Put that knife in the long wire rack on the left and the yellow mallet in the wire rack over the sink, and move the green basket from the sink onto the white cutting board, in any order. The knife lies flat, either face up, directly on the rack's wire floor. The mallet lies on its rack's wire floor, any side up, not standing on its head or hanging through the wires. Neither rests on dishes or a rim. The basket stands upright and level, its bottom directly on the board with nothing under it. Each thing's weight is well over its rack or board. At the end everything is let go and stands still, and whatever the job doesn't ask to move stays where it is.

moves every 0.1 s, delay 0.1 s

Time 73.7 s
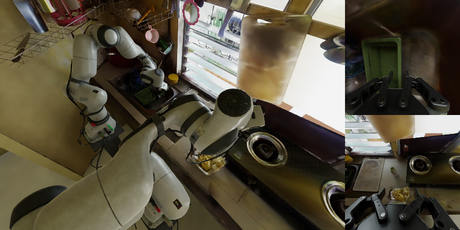C553 R564640332534588533569500428089e443595242 L460753488481596521562528427045e406595453

L498496500
L498496500
L498496500
L498496500
L498496500
L498497499
L498498498
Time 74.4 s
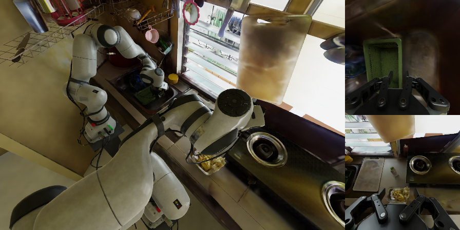C553 R564640332534588533569500428089e443595242 L460752489481596521562529427045e406595453

L497500497
L497500496
L498500497
hold
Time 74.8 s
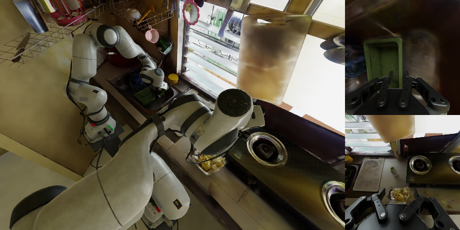C553 R564640332534588533569500428089e443595242 L459752488481596521562529427045e406595453

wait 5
L501504500
L500507500
L500508500
L500511500
L500514501
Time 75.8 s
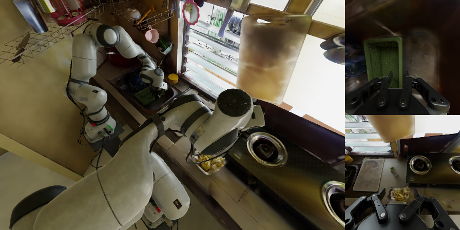C553 R564640332534588533569500428089e443595242 L459752488480596522562529427045e406594452

L501515501
L502517501
L503519501
L504519501
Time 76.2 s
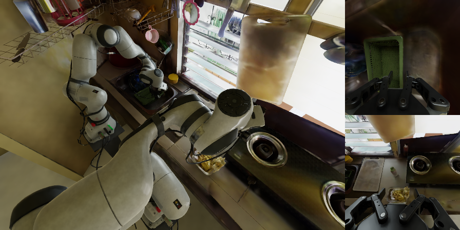C553 R564640332534588533569500428089e443595242 L458753488480595522562530428045e406595453

L505520502
L506521503
L507520504
L508520505
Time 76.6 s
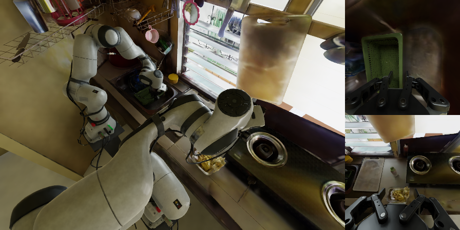C553 R564640332534588533569500428089e443595242 L456755488479595522562530427045e406596454

L508521506
L508520506
L508521506
L508522506
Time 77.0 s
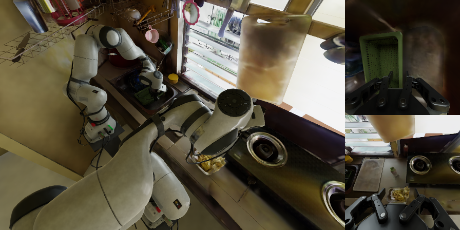C553 R564640332534588533569500428089e443595242 L456757488479595522562530427045e407598455

L508521506
L509519505
L509517505
L509514504
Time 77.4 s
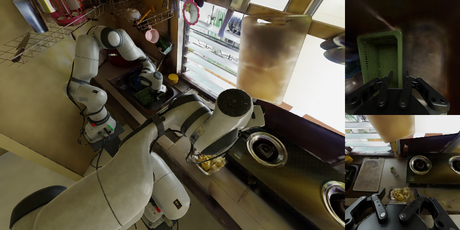C553 R564640332534588533569500428089e443595242 L456759488479595522562530427045e407599456

L509513504
L508513504
L508513504
L507512503
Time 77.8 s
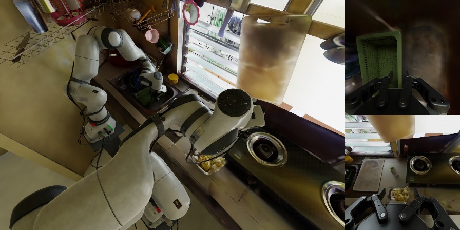C553 R564640332534588533569500428089e443595242 L456760489480595522562530427045e408600456

L505510502
L503506501
L501501501
L500498501
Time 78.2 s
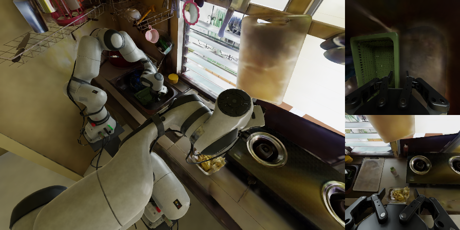C553 R564640332534588533569500428089e443595242 L458763489481596521562528427045e409603458

L499496501
L499496500
L498496500
L498496500
L498496500
L498496500
L498496500
L498497499
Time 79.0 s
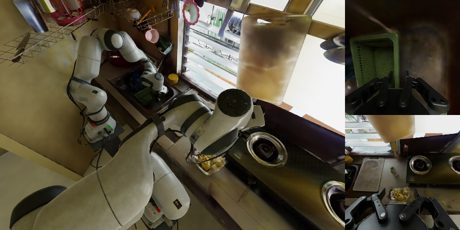C553 R564640332534588533569500428089e443595242 L458763490481596521562528427045e409603458

L498497499
L498498498
L497499497
L497500497
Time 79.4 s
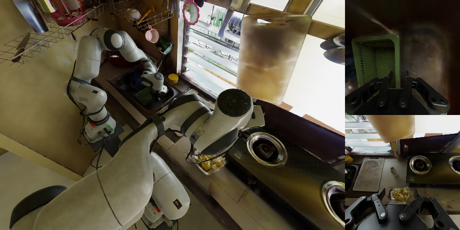C553 R564640332534588533569500428089e443595242 L458763490481596522562529427045e409603458

L498500498
hold
hold
hold
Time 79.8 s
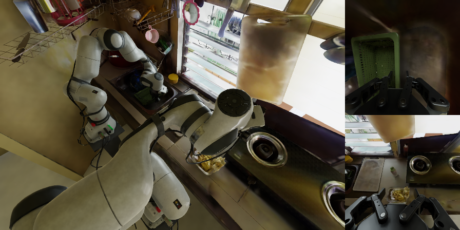C553 R564640332534588533569500428089e443595242 L458762489481596521562529427045e409602458

hold
L500500500500499500460
L500500500500499500460
L500500500500499500460
L500500500500499500470
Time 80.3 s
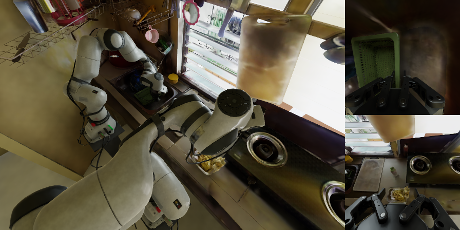C553 R564640332534588533569500428089e443595242 L458762489481596521562529427015e409602458

L500500500500500500485
L500500500500500500495
L500500500500500500495
L500500500500500500495
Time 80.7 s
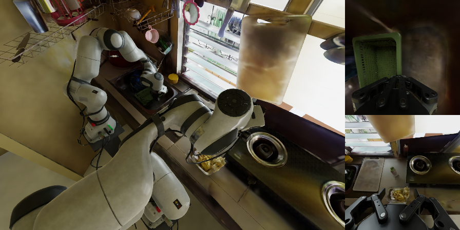C553 R564640332534588533569500428089e443595242 L458762490481596521562529427005e409602457

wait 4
L500489500
L500478500
L500462499
L499449498
L497457498
L495470499
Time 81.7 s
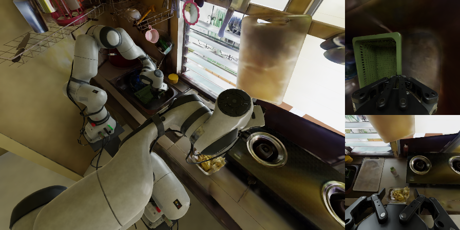C553 R564640332534588533569500428089e443595242 L459754490482596522564528428005e407597455

L494486497
L496496495498501502495
L498501495497501502495
L499501497497501502495
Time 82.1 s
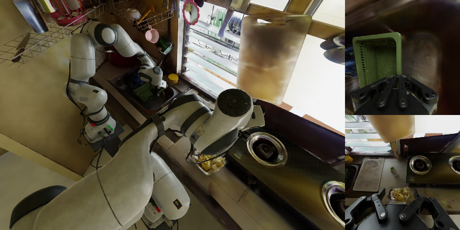C553 R564640332534588533569500428089e443595242 L458749490482596523564529429005e404592451

hold
hold
L502500501
L503501502
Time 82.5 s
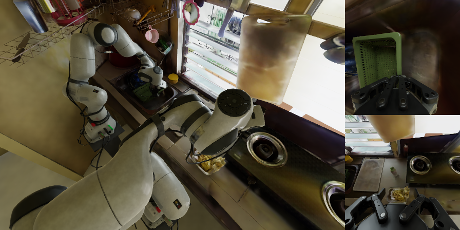C553 R564640332534588533569500428089e443595242 L457749489481596521563529428005e404592451

L503501502
L503501502
L502501502
L502501502
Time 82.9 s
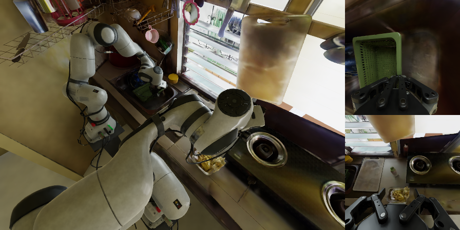C553 R564640332534588533569500428089e443595242 L457748489480596521562529427005e404592451

L502502501
L501502500
L501502500
L501502499
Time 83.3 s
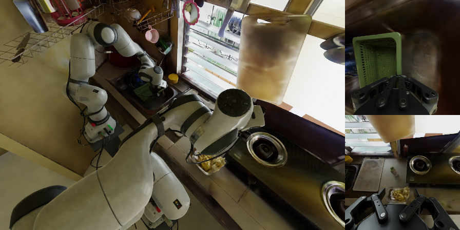C553 R564640332534588533569500428089e443595242 L458748490481596521563529428005e404592451

hold
hold
hold
hold
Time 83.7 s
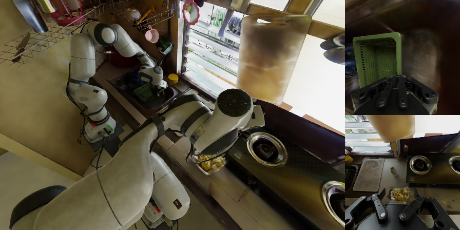C553 R564640332534588533569500428089e443595242 L458749489481596521563529427005e404592451

hold
L511483490
L523467479502499500495
L532452470
L535441467504500500495
L535438467505500501495
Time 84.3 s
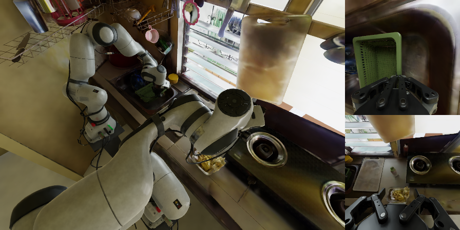C553 R564640332534588533569500428089e443595242 L466743482481596518564526428005e405590448

L532439467506500501495
L533445467505500501495
L536449467504500501495
L535459472503499501495
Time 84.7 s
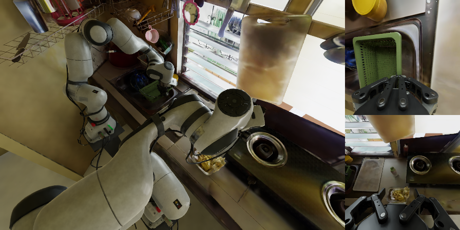C553 R564640332534588533569500428089e443595242 L479727470481596520564528429005e406583438

L534468476
L533475480e513498484
L522484489e510499488
L524488489
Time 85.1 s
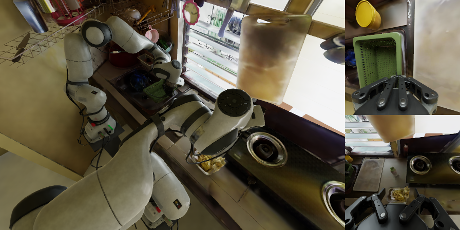C553 R564640332534588533569500428089e443595242 L491718460480596521563529428005e409582432

L527490488
L534490484501497499495
L527494489501496499495
L530498487501496499495
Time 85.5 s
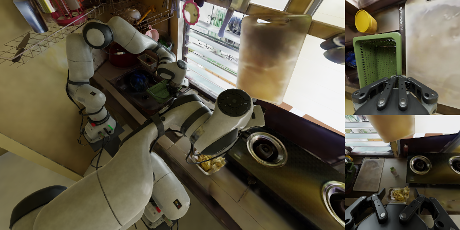C553 R564640332534588533569500428089e443595242 L498714455480596522562529427005e413582430

L533500485500496500495
L538501481500496500495
L531502487501496499495
L533503485501496499495
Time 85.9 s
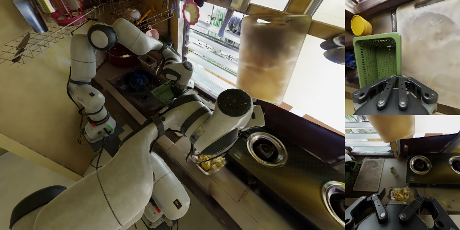C553 R564640332534588533569500428089e443595242 L508712447480596520562528427005e418586431

L534504485501496499495
L539503483502496499495
L531503490502496499495
L533504489503496500495
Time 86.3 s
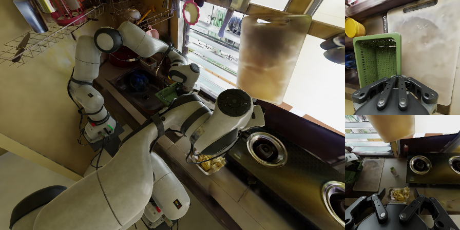C553 R564640332534588533569500428089e443595242 L516713441480596519563527427005e424590431

L535505489503497500495e529521491
L541506486504497499495e532524488
L544507482504497499495
L545508479503497499495
